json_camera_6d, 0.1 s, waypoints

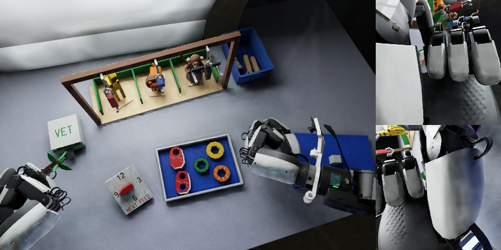R 174 -3 608, -7 -61 79, 100 -7 3, 12, tips 23 92 78, 27 57 84, 23 74 8, 41 72 -2, 58 70 -13. L -310 85 489, -35 -48 81, 92 -35 19, 12, tips 34 -90 68, 36 -56 74, 15 -76 6, 30 -74 -6, 46 -72 -18. Camera 636, 0 -37 -93
{"right": {"position": [0.174, -0.003, 0.608], "rotation": [-0.038, -0.786, -0.617, 0.997, -0.070, 0.029], "gripper": 0.012, "thumb": [0.023, 0.092, 0.078], "index": [0.027, 0.057, 0.084], "middle": [0.023, 0.074, 0.008], "ring": [0.041, 0.072, -0.002], "little": [0.058, 0.070, -0.013]}, "left": {"position": [-0.310, 0.085, 0.489], "rotation": [-0.190, -0.807, -0.559, 0.917, -0.349, 0.192], "gripper": 0.012, "thumb": [0.034, -0.090, 0.068], "index": [0.036, -0.056, 0.074], "middle": [0.015, -0.076, 0.006], "ring": [0.030, -0.074, -0.006], "little": [0.046, -0.072, -0.018]}}

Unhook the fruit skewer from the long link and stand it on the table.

{"right": {"position": [0.174, 0.000, 0.616], "rotation": [-0.053, -0.788, -0.614, 0.996, -0.084, 0.021], "gripper": 0.000, "thumb": [0.023, 0.092, 0.078], "index": [0.027, 0.057, 0.084], "middle": [0.023, 0.074, 0.008], "ring": [0.041, 0.072, -0.002], "little": [0.058, 0.070, -0.013]}, "left": {"position": [-0.308, 0.085, 0.489], "rotation": [-0.191, -0.810, -0.554, 0.922, -0.342, 0.182], "gripper": 0.000, "thumb": [0.035, -0.091, 0.067], "index": [0.036, -0.055, 0.075], "middle": [0.015, -0.076, 0.006], "ring": [0.030, -0.074, -0.006], "little": [0.046, -0.072, -0.018]}}
